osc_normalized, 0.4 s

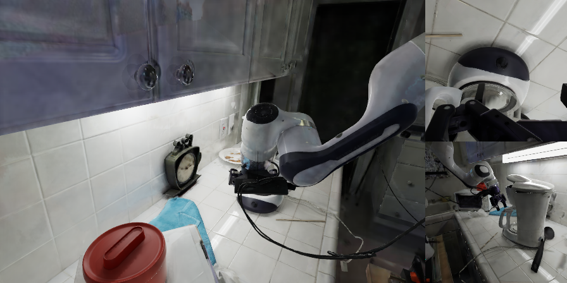R 547 -125 132, 13 -46 -88, 92 39 -7, 88. Camera 380 523 550, 41 -84 -36, -89 -46 4

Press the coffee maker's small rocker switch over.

[-0.002, -0.003, 0.002, 0.000, 0.000, 0.000, -1.00]
